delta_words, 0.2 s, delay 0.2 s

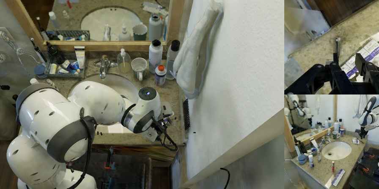R 59 1099 370, 13 99 -9, -82 16 56, 34. Camera 1186, 0 89 46, 100 1 0

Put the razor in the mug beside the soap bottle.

R right 11 down 5 away 1 tipnear 1 tipright 1 open 1
